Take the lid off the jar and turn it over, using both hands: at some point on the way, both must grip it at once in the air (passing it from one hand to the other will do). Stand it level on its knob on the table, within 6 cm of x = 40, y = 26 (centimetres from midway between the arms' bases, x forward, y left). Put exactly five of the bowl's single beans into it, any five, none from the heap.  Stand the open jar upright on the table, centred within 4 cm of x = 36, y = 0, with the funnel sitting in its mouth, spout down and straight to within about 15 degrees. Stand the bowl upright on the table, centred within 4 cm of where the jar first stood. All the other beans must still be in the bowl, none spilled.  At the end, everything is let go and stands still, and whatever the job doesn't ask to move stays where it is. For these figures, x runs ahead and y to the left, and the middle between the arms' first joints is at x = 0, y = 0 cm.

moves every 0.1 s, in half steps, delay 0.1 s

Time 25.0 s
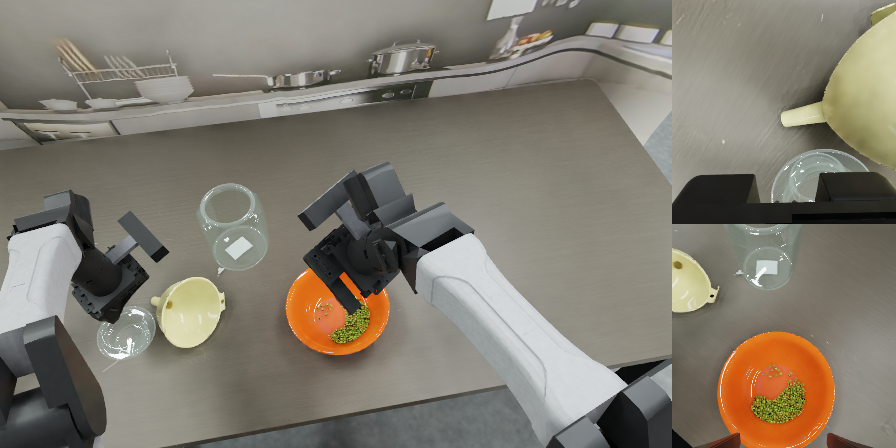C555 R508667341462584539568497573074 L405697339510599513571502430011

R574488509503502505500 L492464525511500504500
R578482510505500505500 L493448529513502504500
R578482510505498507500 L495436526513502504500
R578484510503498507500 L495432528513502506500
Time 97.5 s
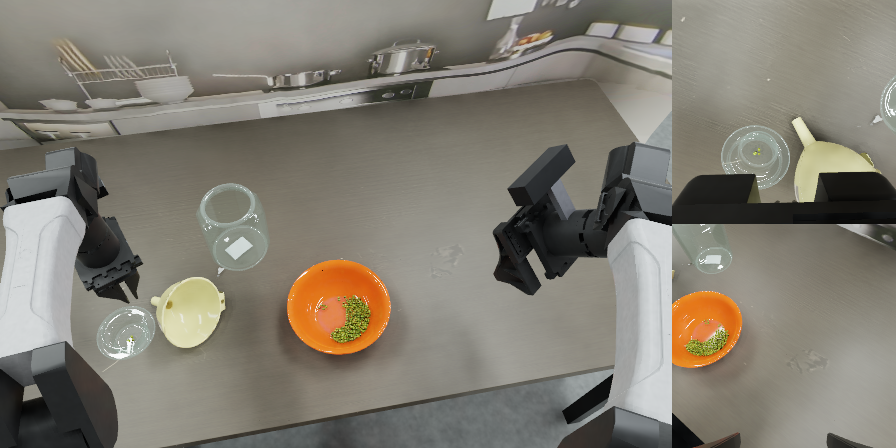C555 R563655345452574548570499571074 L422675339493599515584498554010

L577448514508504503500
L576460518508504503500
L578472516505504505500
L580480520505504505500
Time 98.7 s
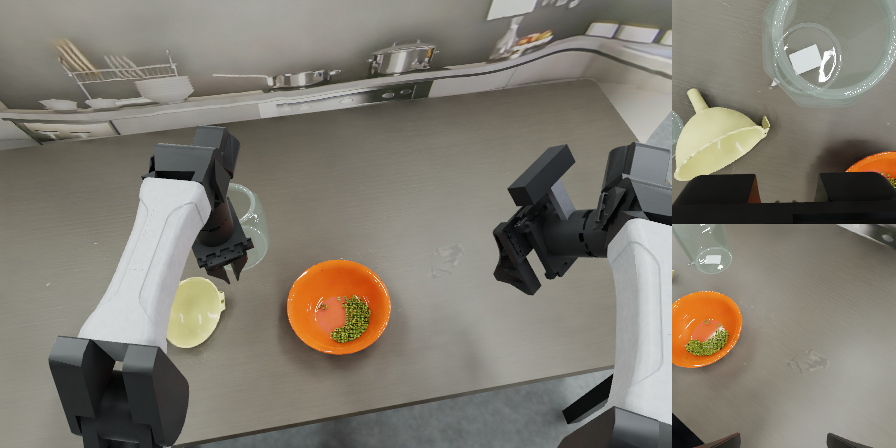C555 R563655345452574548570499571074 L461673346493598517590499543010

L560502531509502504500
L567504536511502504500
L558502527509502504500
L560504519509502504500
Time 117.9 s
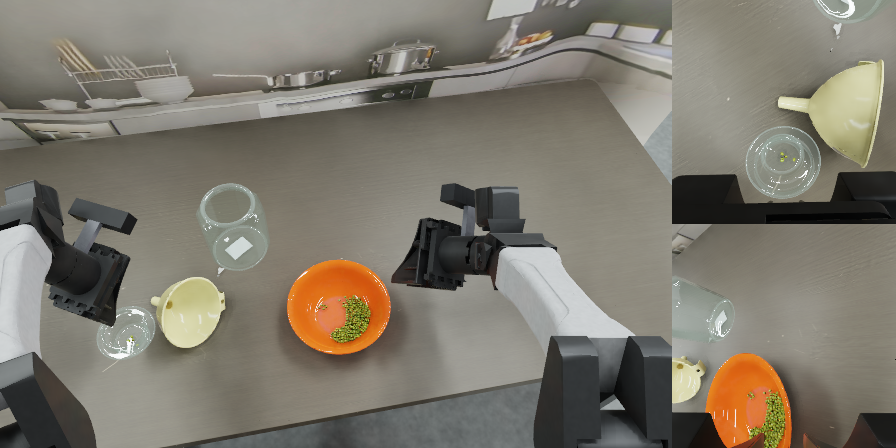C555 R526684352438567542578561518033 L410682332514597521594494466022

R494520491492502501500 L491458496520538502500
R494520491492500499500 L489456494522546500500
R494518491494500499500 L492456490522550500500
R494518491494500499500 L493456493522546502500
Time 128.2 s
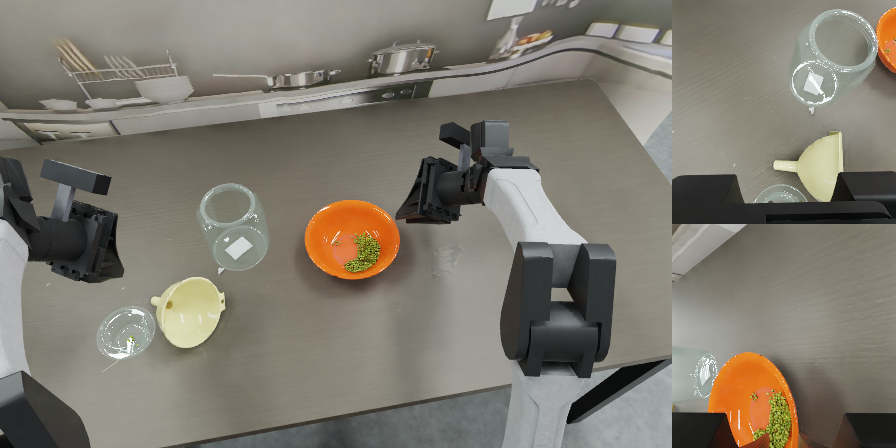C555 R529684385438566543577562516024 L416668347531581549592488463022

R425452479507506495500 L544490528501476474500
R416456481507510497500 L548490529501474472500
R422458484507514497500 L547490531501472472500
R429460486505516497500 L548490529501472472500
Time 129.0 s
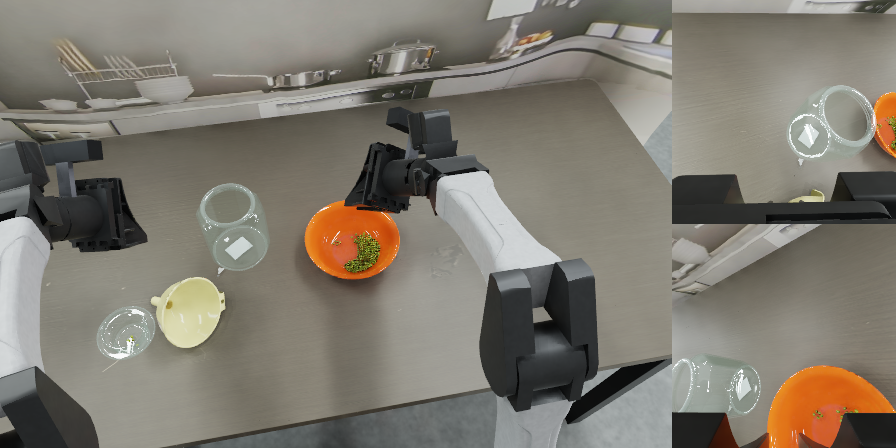C555 R505672383441563551578559519024 L423664360529571564595471489022

R426438493511520498500 L547482519501472474500
R423434497513520498500 L543476520502472476500
R445436500514518498500 L535480508499478482500
R445436500514518498500 L531476510501478482500
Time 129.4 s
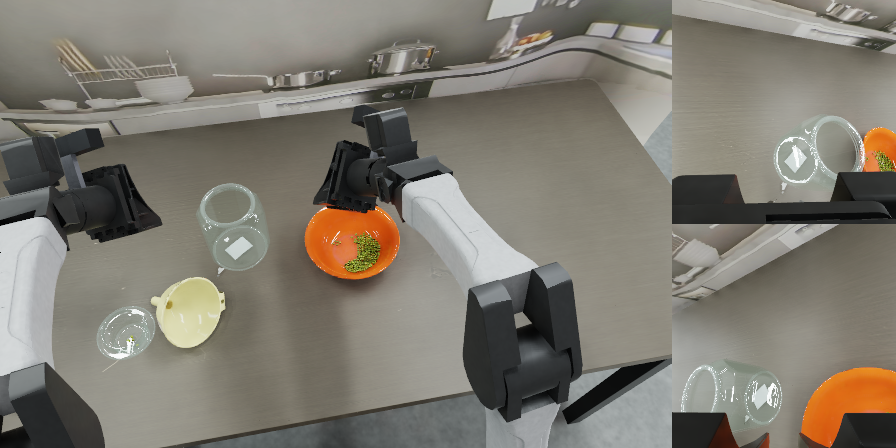C555 R492669382444563554580558516024 L428663366528566570592460501022

R441436498513520498500 L530472515505476483500
R432434496513520498500 L533472518505474481500
R441446492511518498500 L533476508503478482500
R452474498507516497500 L535484508503482484500
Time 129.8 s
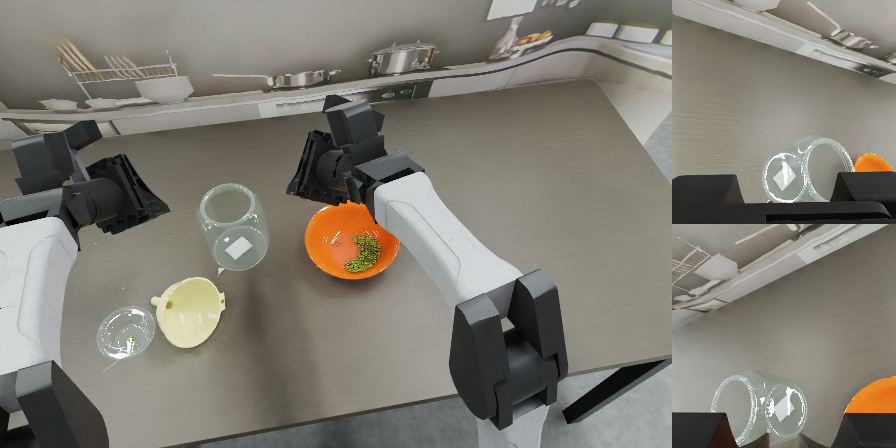C555 R481661381447560561581556515024 L430661371525562574587453511022

R463498502503516496500 L533488510502484488500
R467510504503514496500 L533492508502486490500
R467518502501512496500 L532496506501488492500
R471516503501510496500 L528502503501490492500
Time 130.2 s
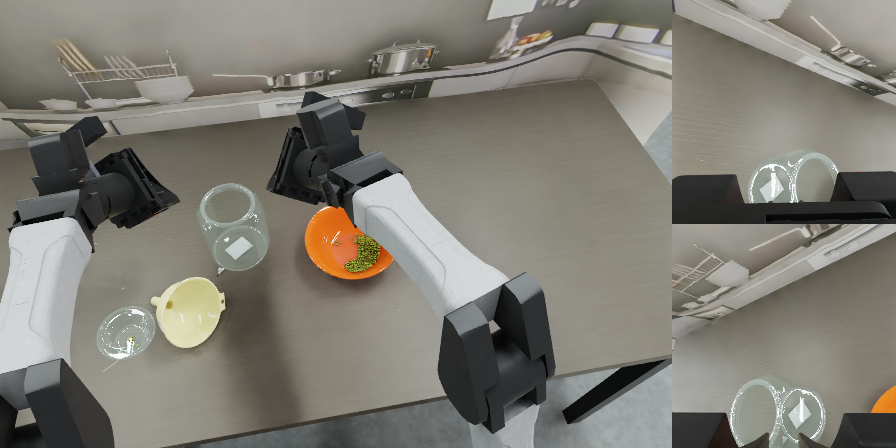C555 R474659381450559564582556513024 L434661375522559577584448517022

R475508504502508498500 L522500500501492494500
R481504507504508499500 L521504498499496496500
R483506507504506499500 L521506496
R483512507 L523510498
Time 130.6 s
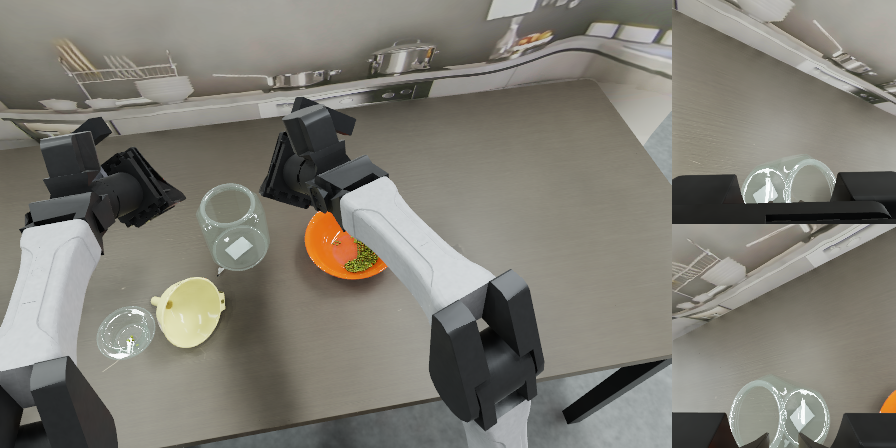C555 R472661381452559565583555511024 L435661376520558579582446520022

R481514505 L523516498
R484510501 L521518496
R486504500 L516518493
R488498500 L514516490
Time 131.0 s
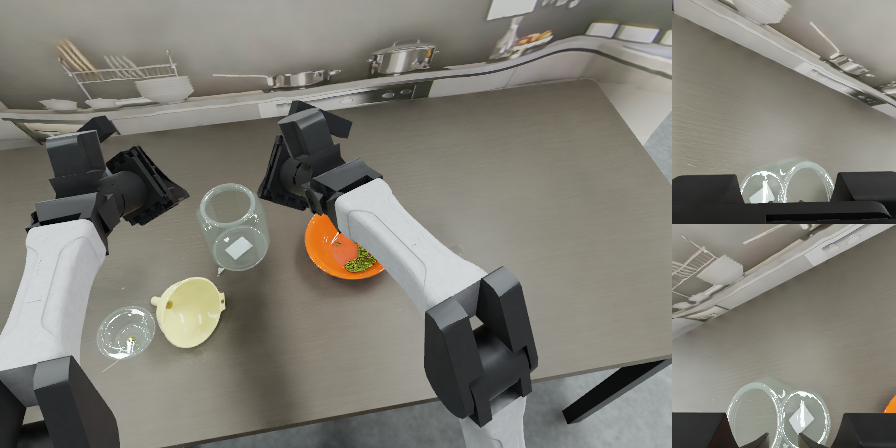C555 R471663382453559565583555510024 L436661377520557579581445519022

R490498500 L514516492
R490498500 L514516492
R490498500 L514514492
R492500499 L512510492
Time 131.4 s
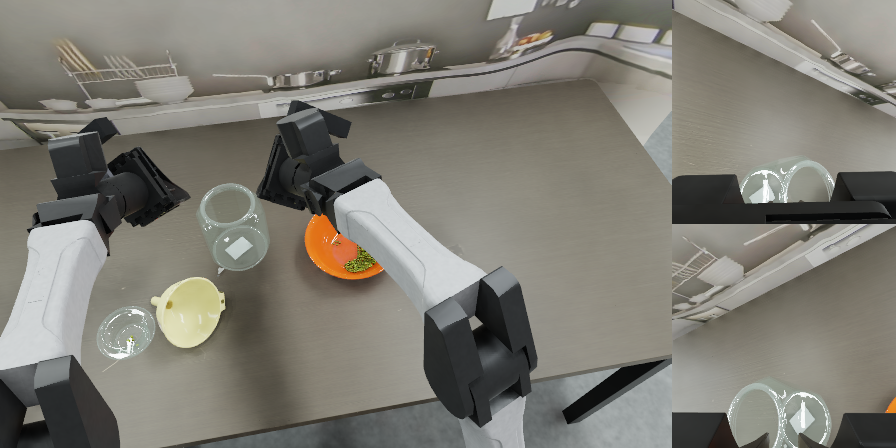C555 R470663382453559566583555510024 L437662377520558579581445520022

R496502499 L509502495
L503496496
L500494498
L500492498
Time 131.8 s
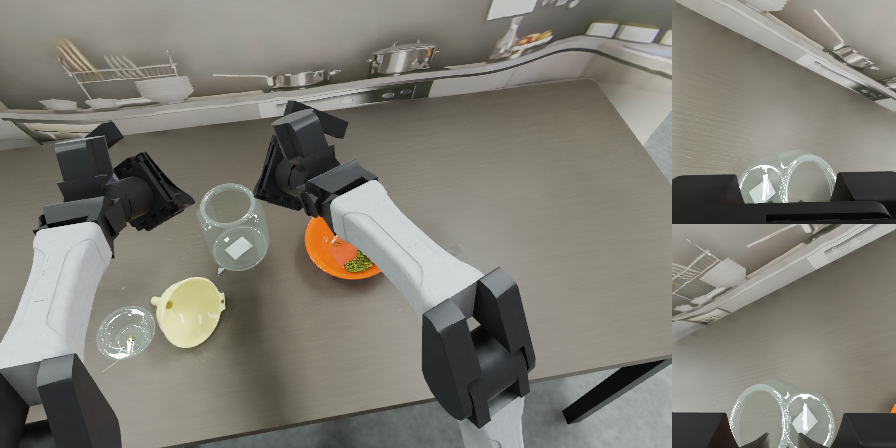C555 R469663382454558567583554510024 L438664376521559578581445520022

L500492498
L500490500
L500490500
L500490500
L500492500
L500490500
R493514503 L506502503
R487526506 L509514508
R483534507 L512528510
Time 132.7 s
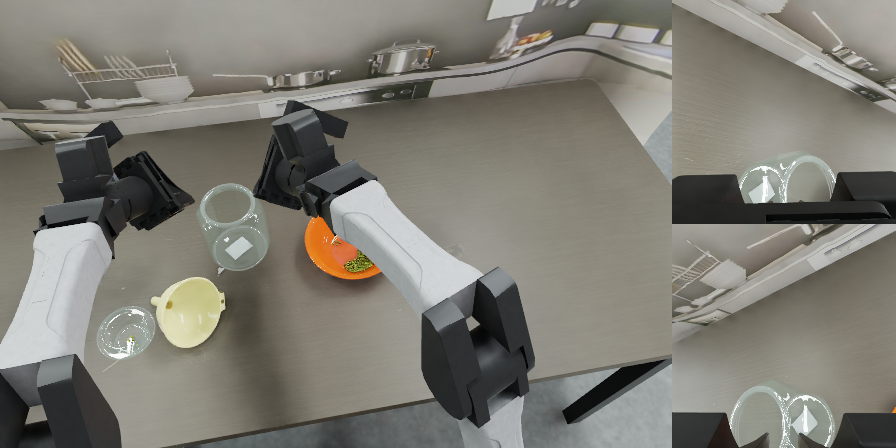C555 R469663383454558567583555510024 L438664377520558579581445519022

R481534505 L514536511
R483526505 L510540510
R487518504 L508542510
R491512506 L505548507492498499500
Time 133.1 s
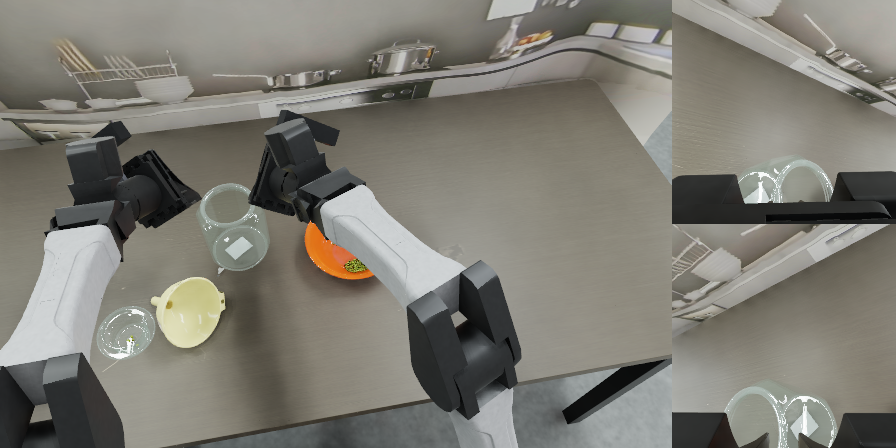C555 R466669384454559566583554510024 L441664379521556580582445517022

R491506506 L505550507492498499500
R491508506 L505556507490500498500
R489506506 L505558507490500498500
R489504506 L505558509490500498500
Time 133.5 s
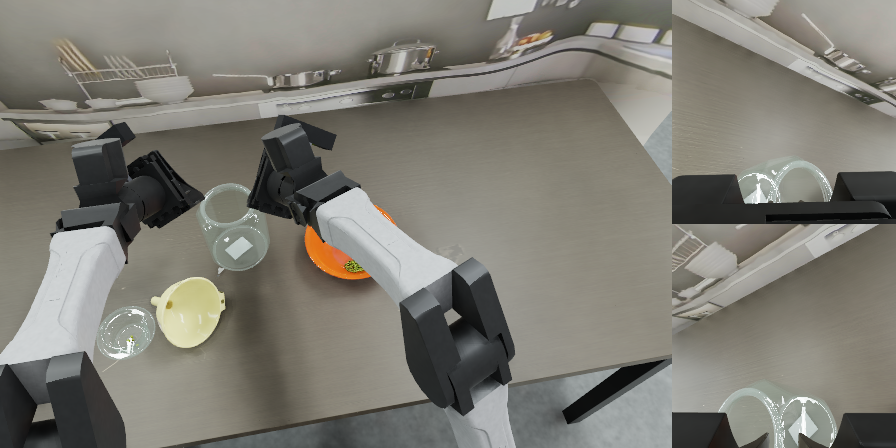C555 R465672384454559566584554510024 L442665379520555581582445517022

R493498505 L503560507488500498500
R493492505 L501560504488500498500
R493492503 L499560504488500498500
R493492503 L499560504486500498500
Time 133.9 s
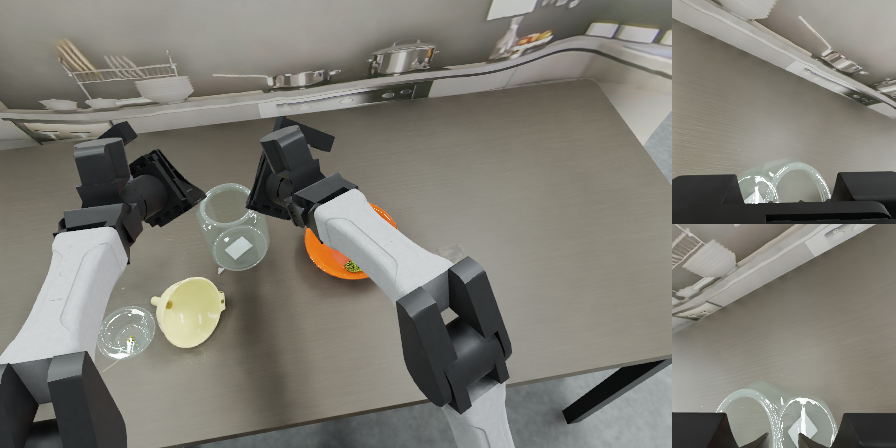C555 R464673385454559566584554510024 L442665380520554582582445516022

R495492503 L499558504486500498500
R495492503 L499558504488500498500
R496494501 L500546502490500498500
R496494499 L500526500494500499500
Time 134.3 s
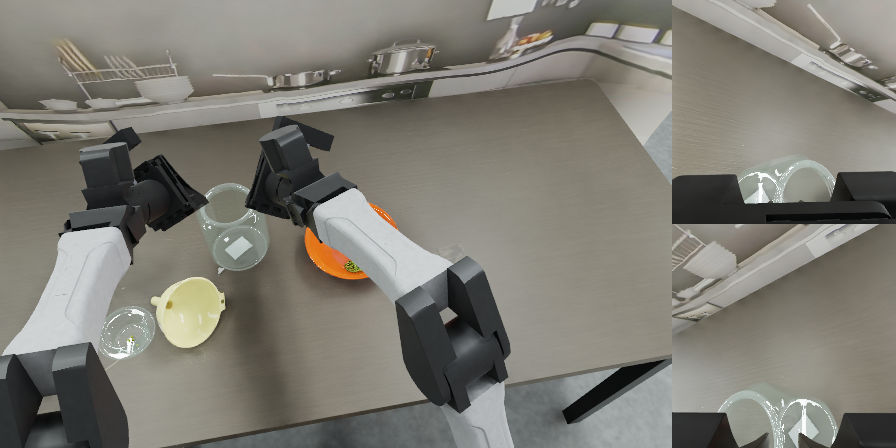C555 R464673385454559567584554510024 L442670380521557580582445518022

R498494500 L500508500
R498496500
hold
hold
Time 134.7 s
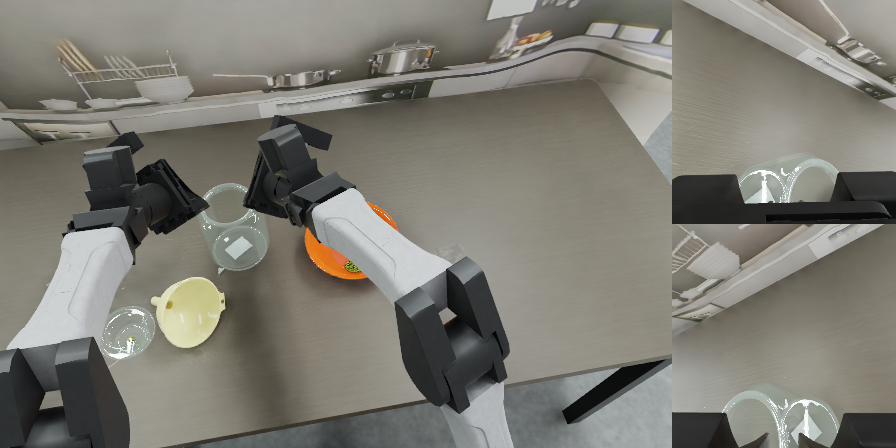C555 R463672385454558567583554510024 L442672380520558579582446519022

hold
R502500500500500500476 L500502500500500500478
R502500500500500500476 L500502500500500500478
R502500500500500500491 L500502500500500500493
R502502500498500500494 L502500500500500498495
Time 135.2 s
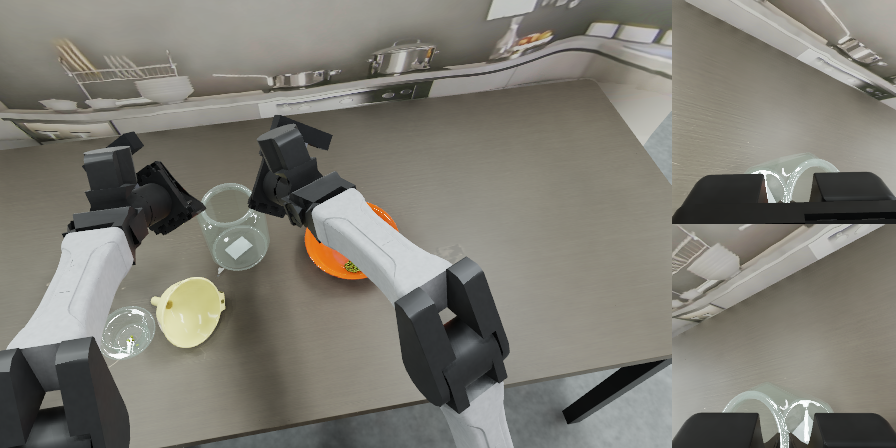C555 R463672385454558567583554510006 L442672380520558579582446520005

R502502500498500500494 L502502500500500498495
R502500500500500500494 L502502500500500498495
hold
hold
hold
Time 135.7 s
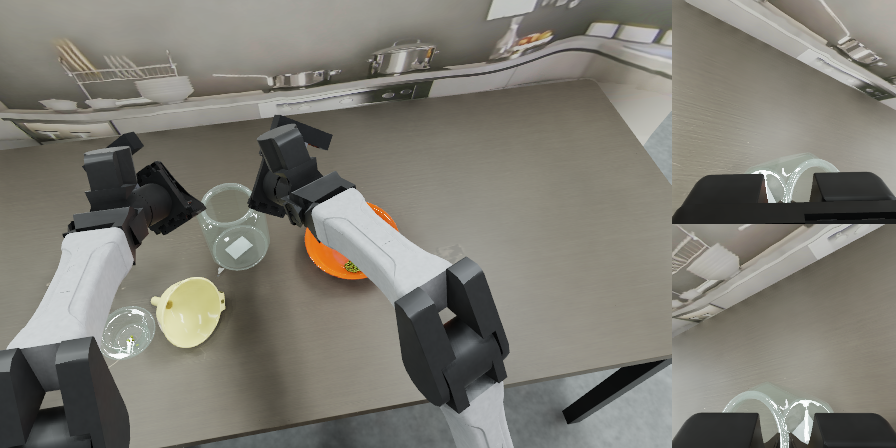C555 R463672385454558567583554510006 L442672380520558579582445520005

hold
R501478506504500503494 L499480506504500501495
R498456512507500505494 L498458512508500501495
R501428506509500506494 L501430506510500502495
R504402501511500508494 L504402503512500502495
R518416481507500505494 L509412483510502502495
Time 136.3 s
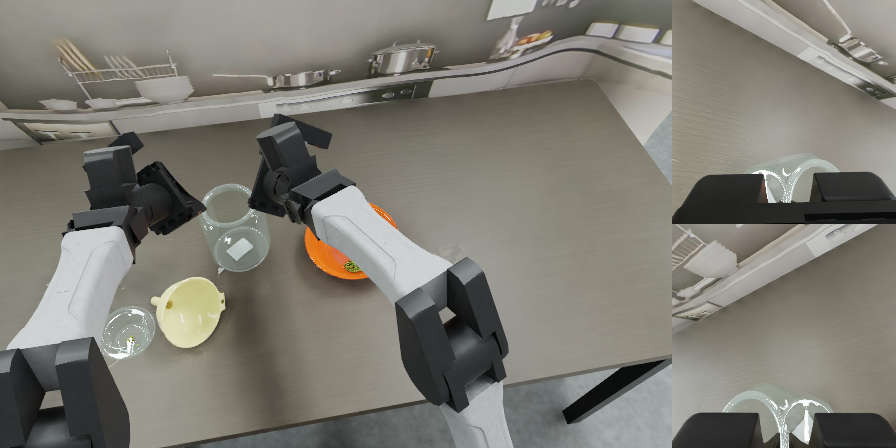C555 R464672384455561566584553509006 L442672379520560578581445521005

R531430463504500503494 L516422466510502502495
R545442443500500500494 L524430445506502503495
R542444446 L519432449506502503495
R546444445506500503495 L524432447511500504495
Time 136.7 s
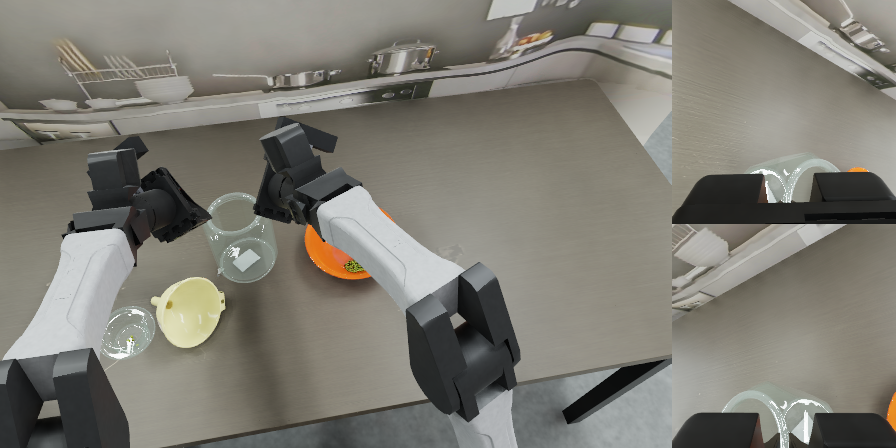C555 R468671378457565562586551506006 L446671374523564574580445523005

R551446442509500506495 L530434442515500505495
R553444440511500506495 L533432441515498505495
R557440441513500508495 L537430440517498507495
R561440442517502509495 L539430440519496507495
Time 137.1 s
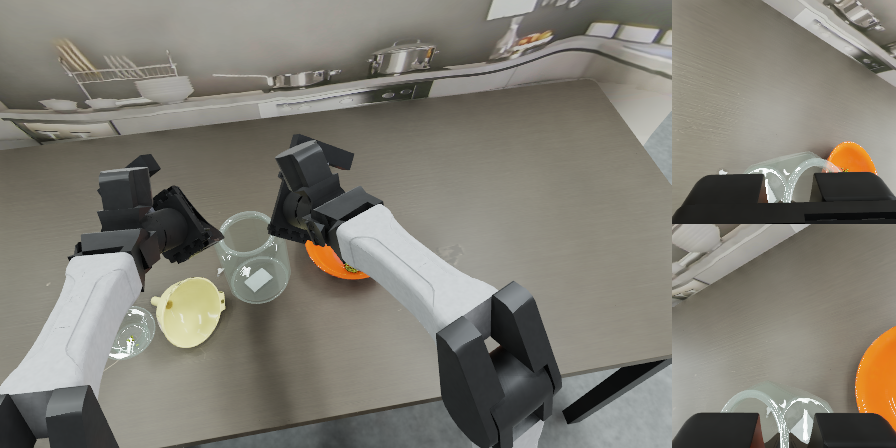C555 R474671368457567561586550506006 L453671364524565572580445523005

R550440456517502509495 L530430455519496505495
R550440456517500509495 L532432455519496505495
R551442454517500509495 L537436454520496503495
R548448456515500509495 L535442453518496503495
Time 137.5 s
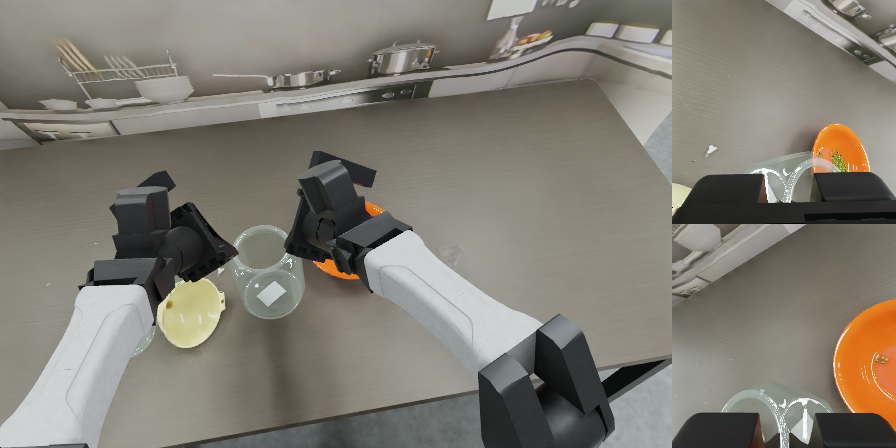C555 R482669359457565562586551506006 L460669355524564573581445522005

R548448456515500509495 L537442454518494503495
R549450452514500511495 L542442448516494503495
R545452453514500511495 L539446450514494502495
R540462458512500510495 L536456456514494500495
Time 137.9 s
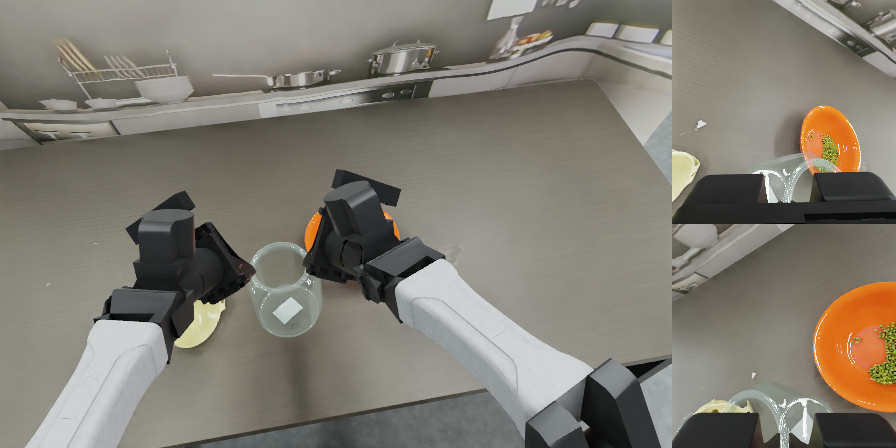C555 R490668351457564563586551507006 L468668346522563575581446521005

R533474463512498510495 L529468460512494500495
R526480468511498508495 L524474468510496500495
R518486481511498508495 L516480480512496500495
R510486492512498510495 L508480489514498498495
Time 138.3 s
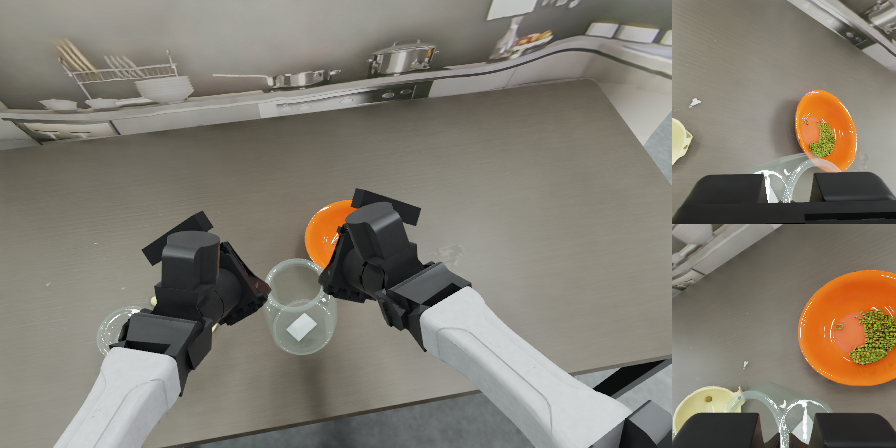C555 R495670345457564564586551507006 L474670340521563575582447522005

R505488495512498510495 L503482492514498498495
R503484494510500510495 L503478494512498500495
R503486494509500508495 L503480494510500500495
R503492494507500507495 L503486494508500499495
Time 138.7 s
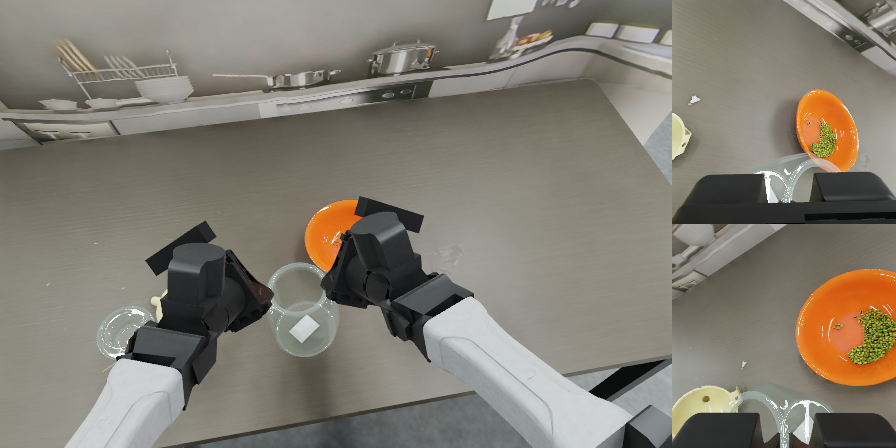C555 R496671344456562565585552508006 L474672339520561577581446522005

R503498492505500507495 L503490494506500499495
R503502492503498507495 L503496492
R504506491 L504500491
R504506489 L502500490
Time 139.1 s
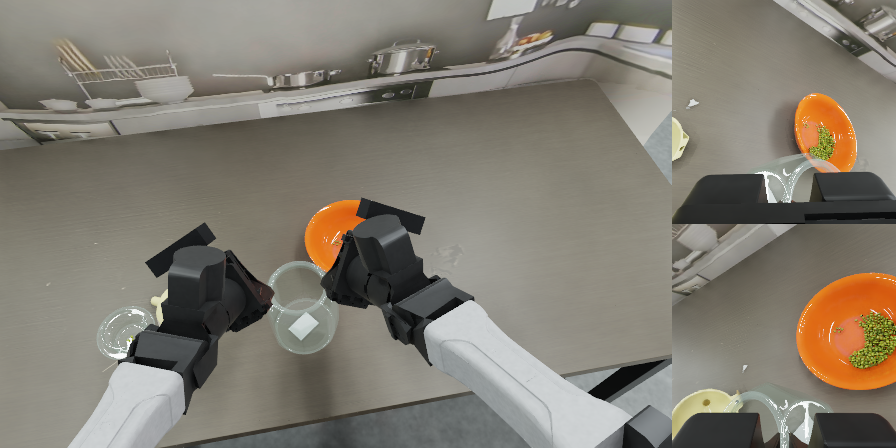C555 R496672345456560567585553509006 L474672340520559579581445521005

R502504488 L502500488
R502504486 L502500488
R502504486 L500500488
R502504486 L500500488
R502504486 L502500488
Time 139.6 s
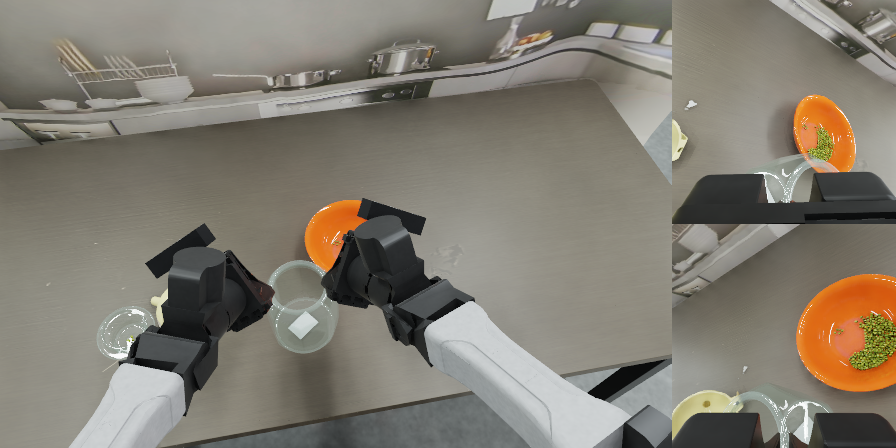C555 R496672345455559567584553509006 L474672340520558579580444521005

R502502488 L500500488
R500502490 L499498492
R499500494 L499498494
hold
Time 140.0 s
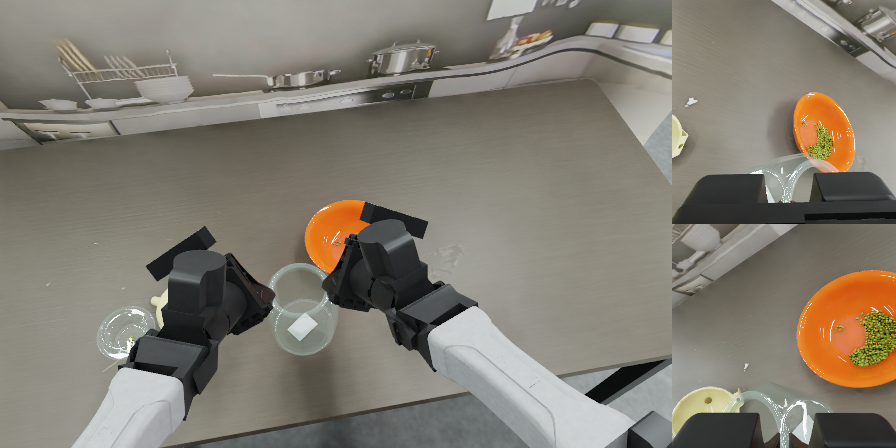C555 R496672344454559567584554510006 L475672339520558579580444520005

hold
hold
hold
R500500500500502500529 L500498500502502502531
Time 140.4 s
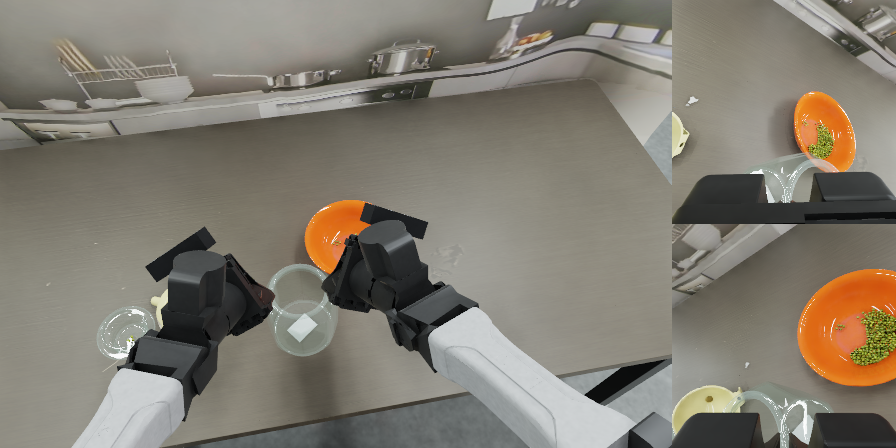C555 R496672344454559566583554510006 L475672339520558579580444521005

R500500500500502500529 L500498502502502502531
R500500500500500500523 L500496502502502500525
L498488510
L498488510
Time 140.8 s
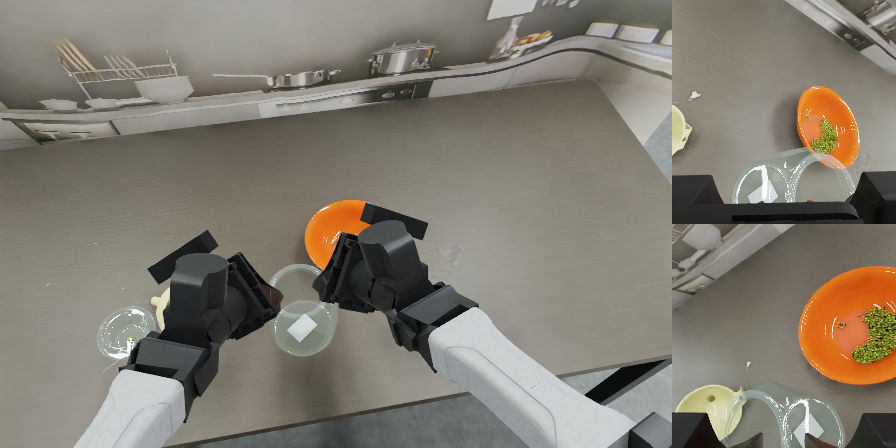C555 R496672344453559566583555510035 L475673338520560577581446521037

L498488510
L498488510
L499490508
L501490506
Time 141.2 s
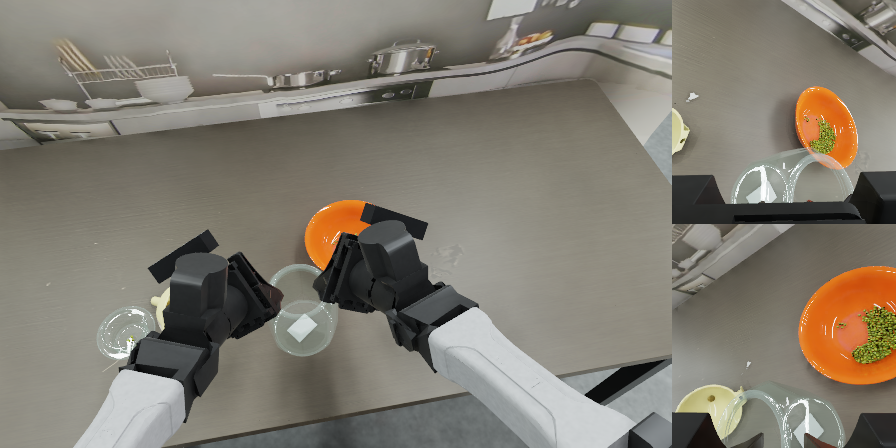C555 R496672344453559566583555510034 L475673338521559578581445520036

L501492506
L499492506
R506478503506502501500 L495470505506498499500
R508458503510502502500 L491448505513498498500
R520444512510502502500 L480426498514498500500
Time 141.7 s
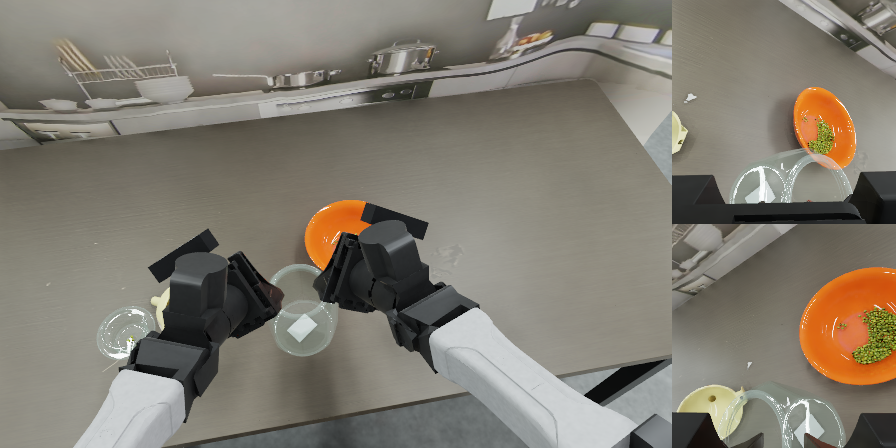C555 R496671343453558567582556510034 L475672338521559578581445519036

R532440524506502501500 L469408490516498503500
R541466546498500500500 L466434486510502510500
R540484560494496501500 L469468482505508515500
R532510560488492498500 L471500481497510520500
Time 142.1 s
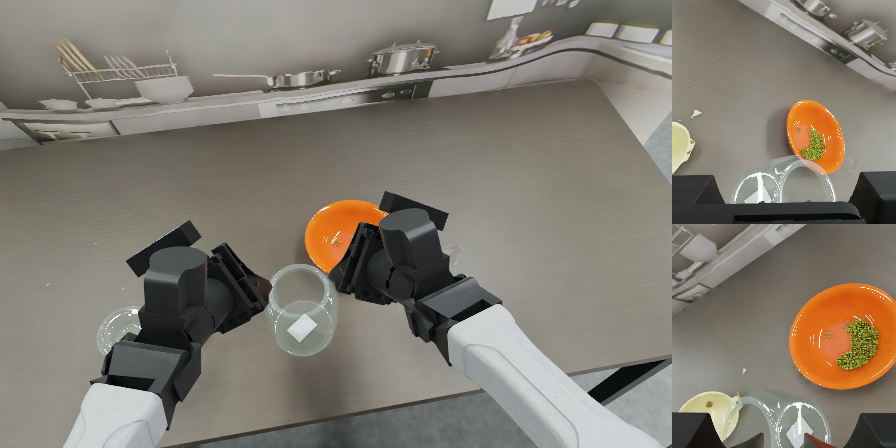C555 R503667346456559568584554507034 L471663336520555581582446517036

R532520562488486500500 L475506483498512524500
R530510570493484503500 L477496490504512525500
R533496579499482506500 L477490494509512528500
R518490558501484506500 L478488496508508522500
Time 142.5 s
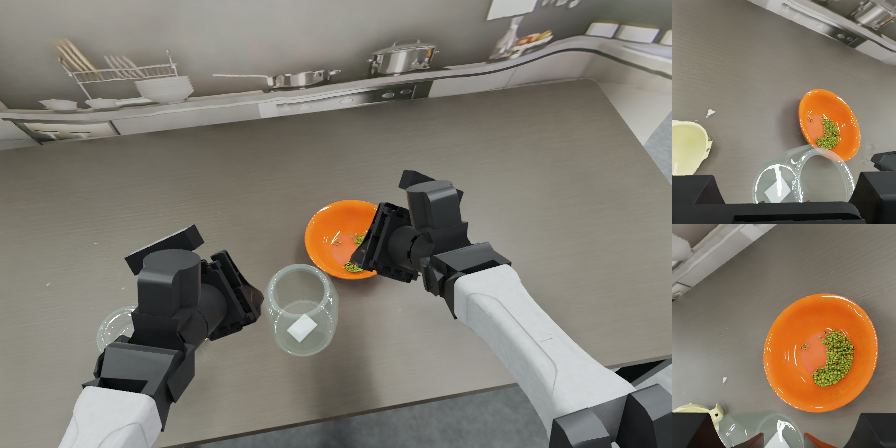C555 R511672356456565562584554504034 L468665333519559578589456512036

R518494558501482506500 L476490496508508524500
R525498563499482506500 L475494494506508525500
R537502580499482506500 L469496490505510529500
R530502562501486506500 L473496493506506525500
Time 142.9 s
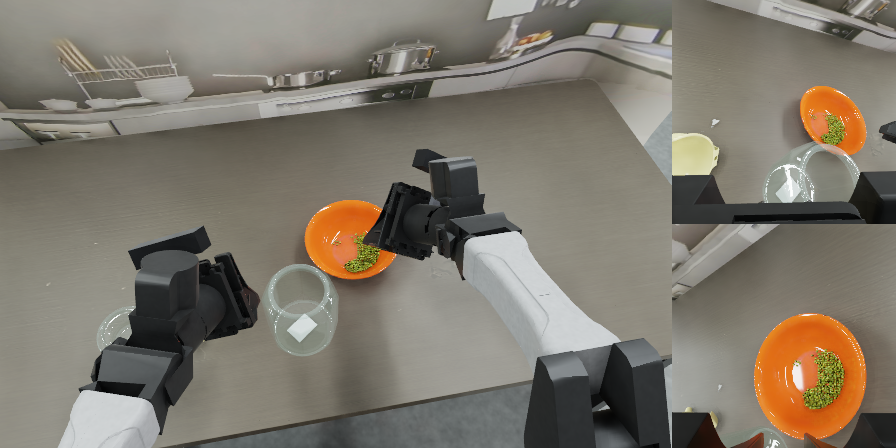C555 R516673365451566557583556507034 L467665333519559579593465504036

R531502556501484506500 L470496495508506526500
R537504557497482506500 L469498492507508528500
R551508570497480506500 L467502490507510532500
R541508558501484504500 L469504490503506527500
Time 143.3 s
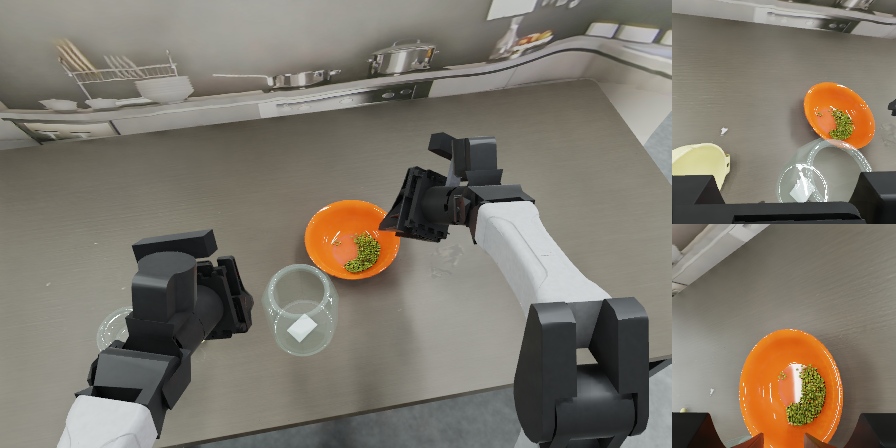C555 R523675373447567551581558508034 L465664332517558580597476496036

R539510554501482504500 L468510488503506531500
R541512554497480506500 L464514486502508533500
R548514561499482506500 L464516484502510535500
R530534550501486504500 L462518483503512539500
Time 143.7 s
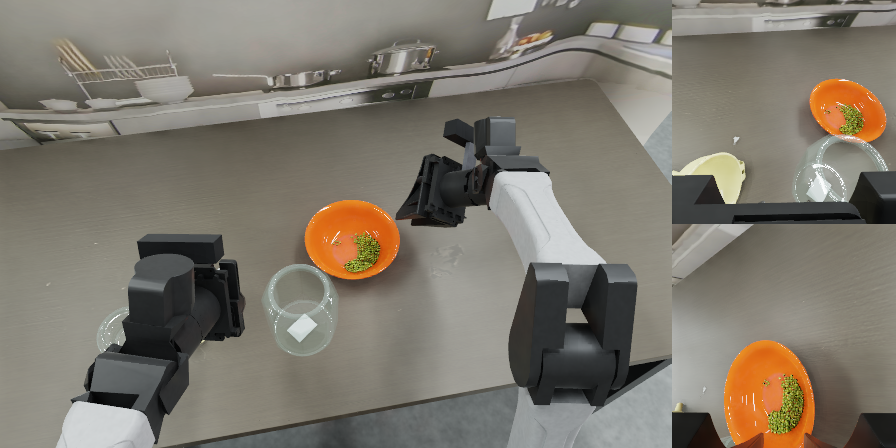C555 R531678380442569544579560511034 L462664332515557581599489490036

R506546536501488504500 L456518482504514545500
R484542522501490504500 L454516482505518550500
R479534517502494502500 L454512484507518554500
R481520513504494503500 L452512483509520554500
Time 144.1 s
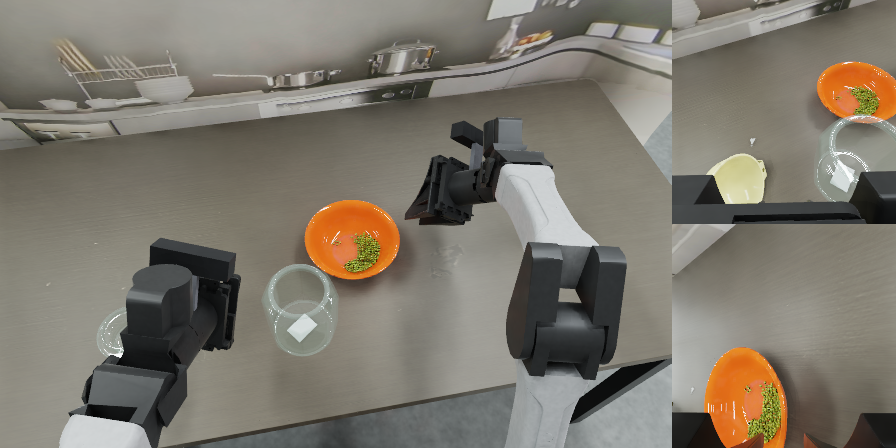C555 R534684384440569541579561513034 L457665330512557581597509480036

R481518505 L452512483507520554500
R486520502 L454512484506520556500
R487520502 L452512485506520556500
R487520502 L450512485506518556500
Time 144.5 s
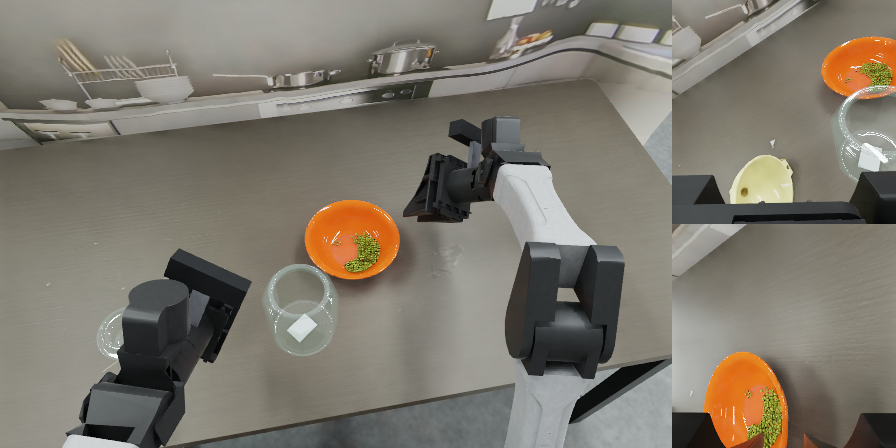C555 R534684385440568542578560515034 L453665329508554584589534469036

R487520502 L450512485506518556500
R488518500 L452510485506518556500
R492512501 L452510483506520556500
R496502501 L454510486505520554500
